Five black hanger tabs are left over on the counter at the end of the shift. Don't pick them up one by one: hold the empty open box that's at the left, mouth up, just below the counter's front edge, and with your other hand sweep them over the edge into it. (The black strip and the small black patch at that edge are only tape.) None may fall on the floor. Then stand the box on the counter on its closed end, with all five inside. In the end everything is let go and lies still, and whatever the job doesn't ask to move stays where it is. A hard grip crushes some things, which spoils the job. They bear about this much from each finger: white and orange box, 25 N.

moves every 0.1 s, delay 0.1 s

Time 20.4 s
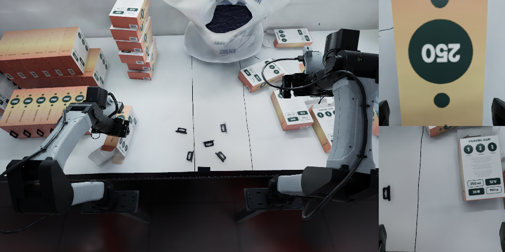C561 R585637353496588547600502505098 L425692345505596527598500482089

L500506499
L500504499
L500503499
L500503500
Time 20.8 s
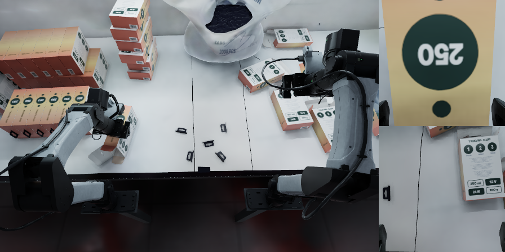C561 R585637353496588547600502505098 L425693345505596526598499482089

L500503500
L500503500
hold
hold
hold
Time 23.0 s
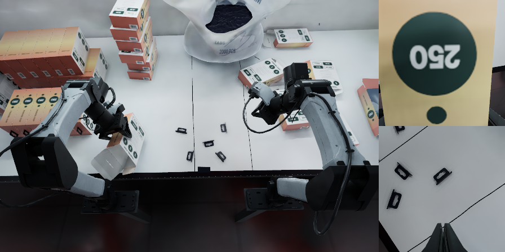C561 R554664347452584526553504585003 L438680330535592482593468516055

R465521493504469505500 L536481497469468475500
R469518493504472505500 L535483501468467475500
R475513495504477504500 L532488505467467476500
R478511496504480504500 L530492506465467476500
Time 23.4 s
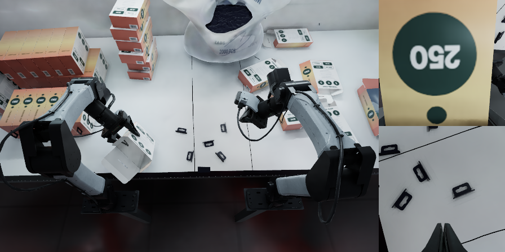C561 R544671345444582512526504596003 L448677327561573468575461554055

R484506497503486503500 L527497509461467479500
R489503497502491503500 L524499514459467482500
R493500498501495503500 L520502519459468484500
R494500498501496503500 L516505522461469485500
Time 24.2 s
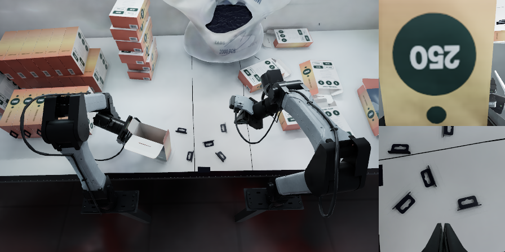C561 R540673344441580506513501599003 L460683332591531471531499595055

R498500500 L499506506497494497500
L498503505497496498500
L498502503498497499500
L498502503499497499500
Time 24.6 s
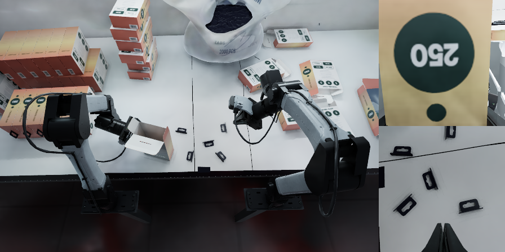C561 R539673344440580506511502599003 L460685333592528473528500596055

L498502503499497499500
L498502503499497499500
L497502503
L498502502
L498501501
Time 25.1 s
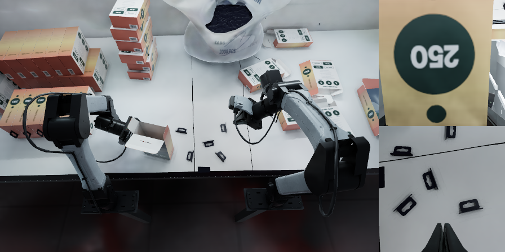C561 R539673344440580506511502599003 L460685333593527475526500597055

hold
hold
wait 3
L499501499499501501530
L499500499499501501530
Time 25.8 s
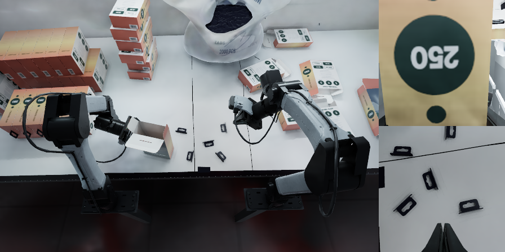C561 R539673344440580506511502599003 L460685334593527476525501597062

L492497502501499504515
L485494506502497507500
L475489509505496513500
L469482511507497518500
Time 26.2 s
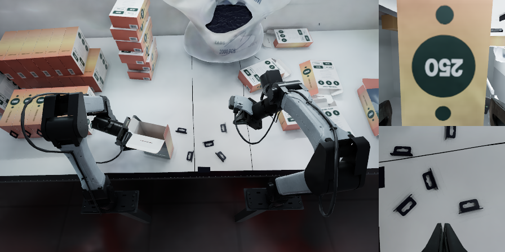C561 R539673344440580506511502599003 L456687334592531476524504597084

L466473514512499524500
L465469514515501528500
L472461509522505530500
L478456506528509530500
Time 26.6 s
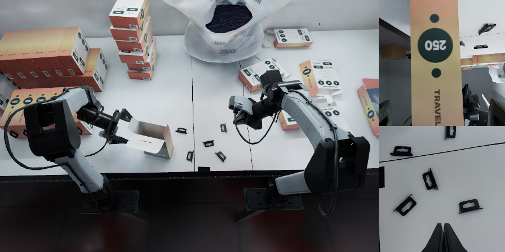C561 R539673344440580506511502599003 L445681338582555483523497597084

L486453503532514529500
L492453501534519528500
L498456499534524527500
L501458498534528525500
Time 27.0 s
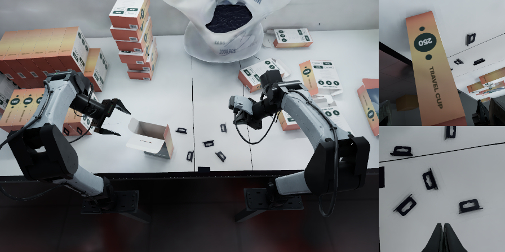C561 R539673344440580506511502599003 L440668340559581496539476589084

L503460496533532524500
L505461495532534524500
L508466493530537524500
L510470491529539523500
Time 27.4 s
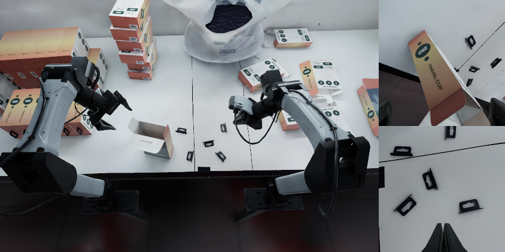C561 R539673344440580506511502599003 L441658340538592507571466562084

L513475489526542523500
L514478488523543523500
L514485489522543523500
L513490489521543523500
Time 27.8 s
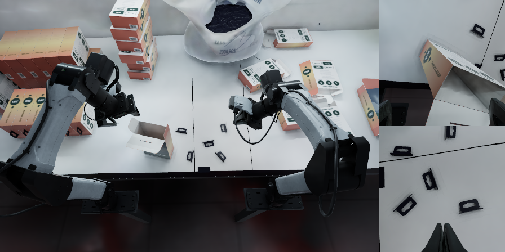C561 R539673344440580506511502599003 L447655336521597514595477520084

L509501491518536520500
L504513492514529517500
L499512494508518512500
L498502495505511507500
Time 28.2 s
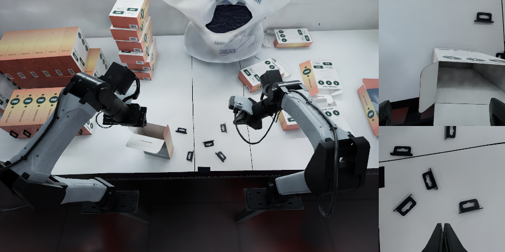C561 R539673344440580506511502599003 L451658334509597523599495484084

L499494497505507503500
L501493496504506501500
L502493496504505500500
L502494495503505499500
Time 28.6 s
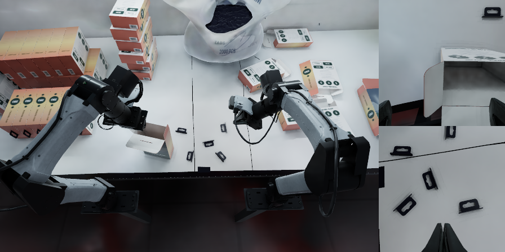C561 R539673344440580506511502599003 L450659334505597524598500479084

L501495496503503499500
L501497497
hold
hold
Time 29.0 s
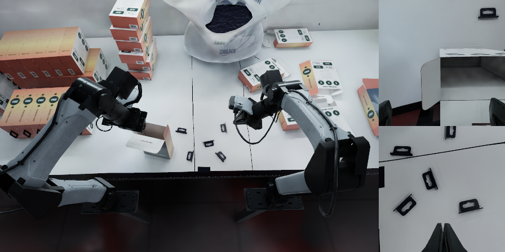C561 R539673344440580506511502599003 L450657333506596527597500476084

hold
hold
R494512497501502505500 L501508502500501500474
R489523494502503511500 L501517503500501500474
R480540484501504520500 L500524503499501500487
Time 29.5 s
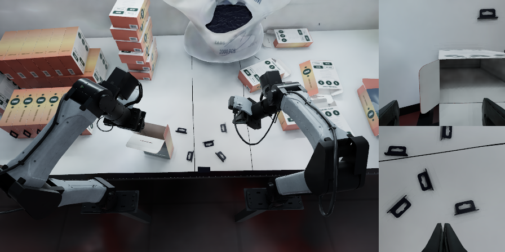C561 R539677345439579509512499599003 L451659334507596527597500476066

R472545480502505528500 L499526502
R467550474500505533500 L500526503
R465552469496504535500 L500525504
R473549469489503528500 L500523505
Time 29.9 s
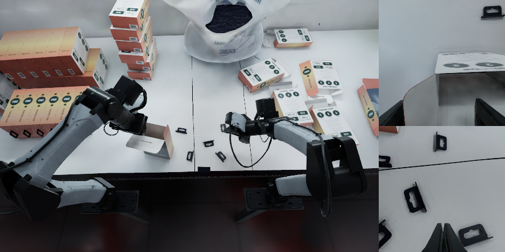C561 R531694345421556524518483597003 L451668335507596527597501474059

R482551467481501520500 L499521505
R491540477483501512500 L498513503
R496532484485500507500 L497507501
R498517489489500504500 L498503501
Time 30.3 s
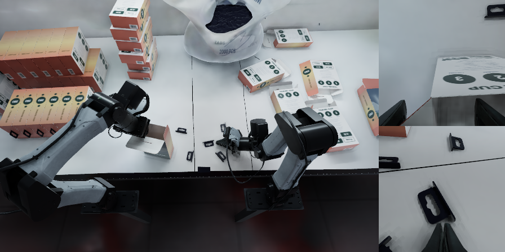C561 R526709339411540523522492597003 L452674336507596528596501473059

R499510492492500501500 L498502501
R501510493493502499500 L498502501
R502510494494502498500 L498502501
R502510494494502498500 L499502501
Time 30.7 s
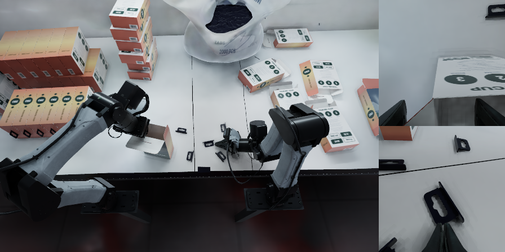C561 R525710339409537521521495598003 L451674337507596528596501474059

R502510494494502497500 L500502501
R502510494494502497500 L500502500
R502509494495501498500
R502508495495501498500
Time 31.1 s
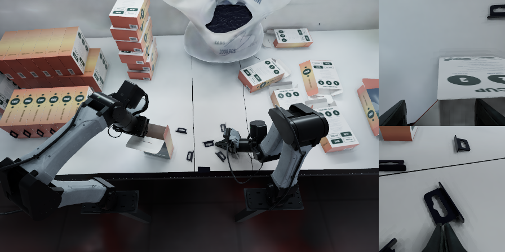C561 R525710339409537521521496598003 L451674337507596527597500475059

R502509495495501498500
R502501495495501498500 L500501500500500500460
R502493495495501498500 L500501500500500500460
R502493496497502498500 L500501500500500500468
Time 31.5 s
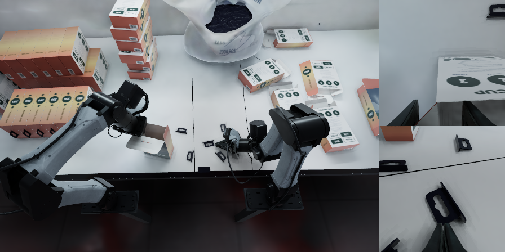C561 R525710338409538519520500598003 L451674337507596527597500474029

R501494501 L500501500500500500486
R500495502
R500495503 L500500500
R500495502 L500490500
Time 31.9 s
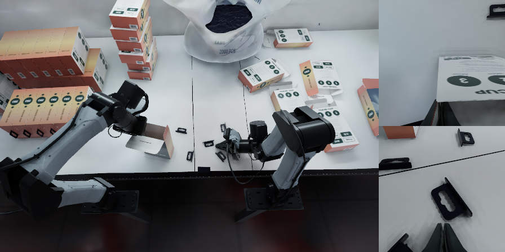C561 R526710337411541519522503598003 L451675337507596527597500474002

R500495502 L500479500
R500495502 L510474492500499500500
R499495502 L522471489503497498500
R499497501 L540477473504494498500
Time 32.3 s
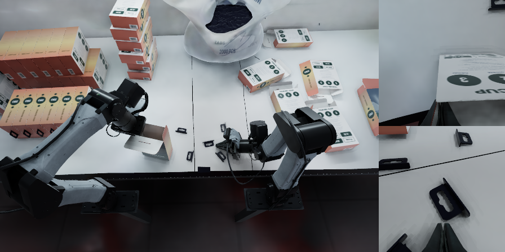C561 R526709337411541520523501597003 L452672334505597523597501474002

R499498500 L551483461504490498500
L557487454504486498500
L557488454505481497500
L558488454506478497500
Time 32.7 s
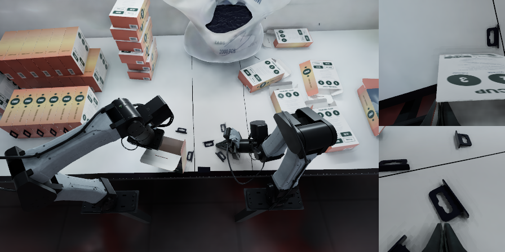C561 R526709337411541520523501597003 L469669319504597522596503472002

R500499500 L559487453506477496500
R500500500 L560487452506478495500
L561487452506479494500
L556492455505480494500
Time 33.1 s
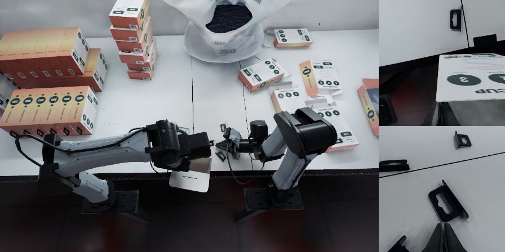C561 R526709337411541521523501597003 L489669301499597524598506483002

L553496459505482494500
R500501500 L535515473504485494500
R500502500 L523532485504489494500
R500502500 L508550496504493496500
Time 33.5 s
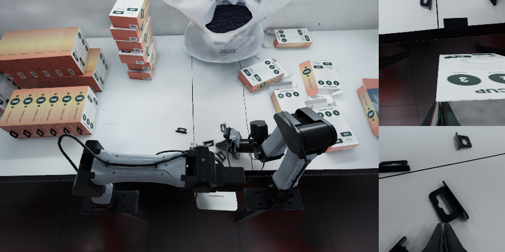C561 R526708337411540521523500597003 L505673288498597526600503496002

R500503500 L499564501505495500500
R500504499 L495571504507497500500
R500503500 L495571505509498499500
L494568508511499499500
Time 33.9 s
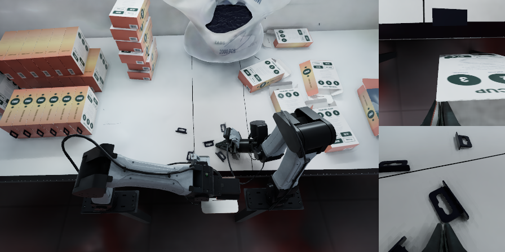C561 R526709337411540520522501597003 L508695289503596528600497501002

L494565509514499498500
L495551509514499498500
L495539509514499499500
L498519507510499499500
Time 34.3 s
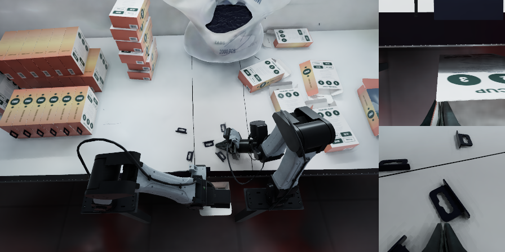C561 R526709337411540520522501597003 L506718291505593536600494501002

L499505504508499499500
L501498502506499499500
L502497500505499498500
L502498500504500499500
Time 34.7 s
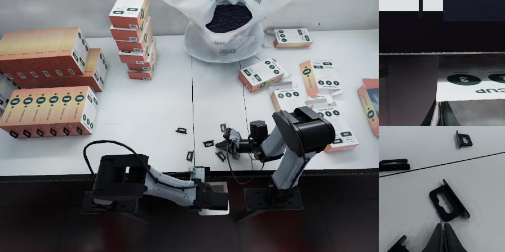C561 R526709337411540520522501597003 L505722292505591540600494502002

L502498499504500499500
L501498500503500499500
hold
hold
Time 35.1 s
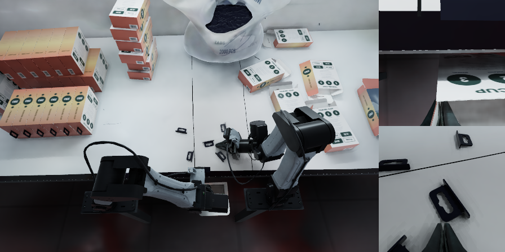C561 R526709337411540520522501597003 L506721292506590543600493501002

hold
hold
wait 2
L500512504502500500500
L500524509504500500500
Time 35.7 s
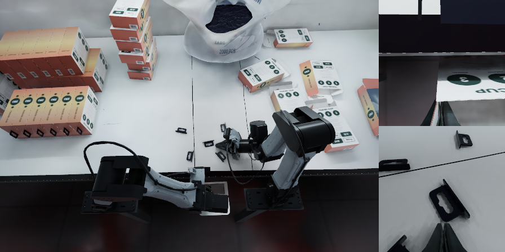C561 R526709337411540520522501597003 L506721293507590544600492502002

L496530513506500502500
L493529515506500504500
L495517515505500503500
L497508515503500502500
